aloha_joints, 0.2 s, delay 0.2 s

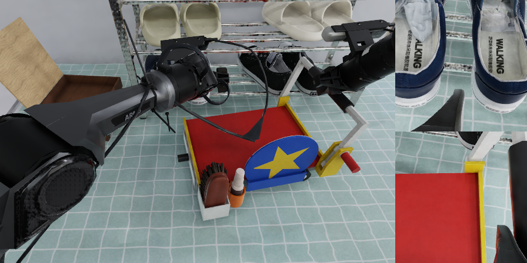R joints 5 98 -82 5 44 -8, 450 -240 205, 56 10 -82, 19 -98 1, 26. L joints -38 121 -102 47 39 -68, 523 45 170, 78 -2 -63, 3 -100 7, 91. Camera 6 48 538, 69 0 -72, -1 -100 -1
[-0.665, 2.109, -1.779, 0.814, 0.672, -1.186, 0.91, 0.079, 1.713, -1.435, 0.093, 0.770, -0.138, 0.26]

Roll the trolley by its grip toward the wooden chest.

[-0.686, 2.148, -1.848, 0.845, 0.750, -1.156, 0.90, 0.076, 1.715, -1.435, 0.090, 0.771, -0.138, 0.26]
